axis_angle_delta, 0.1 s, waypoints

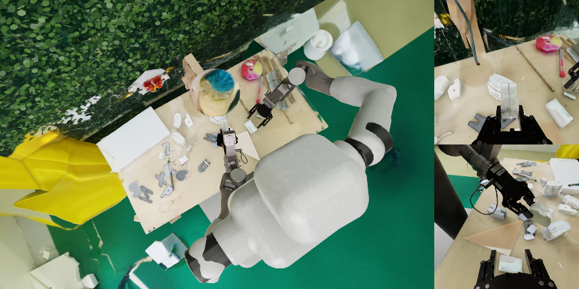R 278 -181 106, -15 81 -57, 98 18 0, 51. L 314 -52 91, 78 -38 -50, -43 -90 0, 27. Camera 102 138 1341, 15 -10 -98, -56 -83 0

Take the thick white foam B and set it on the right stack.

right position: 0.0 0.0 0.0; rotation: 0.24 -0.25 -0.94 0.1; gripper: 5.0
left position: 2.2 -0.6 -0.1; rotation: 0.50 -0.18 -0.85 0.5; gripper: 1.7
